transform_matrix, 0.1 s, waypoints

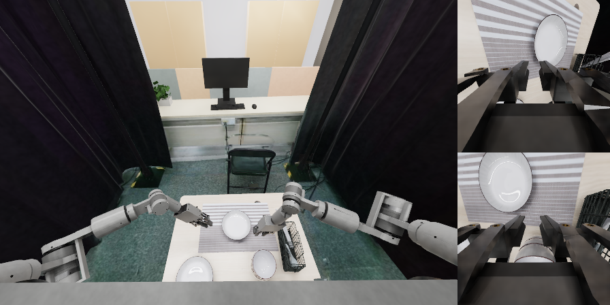R 421 -160 151, 12 17 -98, 5 -98 -17, 25. L 473 115 144, 2 -54 -84, 4 -84 55, 18. Base. Camera 106 -1 1003, 74 0 -67, 0 -100 -1
right matrix: 0.992 0.047 0.116 0.421 0.026 -0.985 0.171 -0.160 0.122 -0.166 -0.978 0.151; gripper: 0.025
left matrix: 0.999 0.039 0.023 0.473 0.045 -0.837 -0.545 0.115 -0.002 0.545 -0.838 0.144; gripper: 0.018
base: 0.000 0.000 0.000

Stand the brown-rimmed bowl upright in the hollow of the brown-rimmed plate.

right matrix: 0.986 0.043 0.159 0.390 0.020 -0.990 0.139 -0.172 0.163 -0.134 -0.978 0.174; gripper: 0.033
left matrix: 0.998 0.047 0.029 0.460 0.055 -0.835 -0.547 0.133 -0.002 0.548 -0.837 0.168; gripper: 0.019
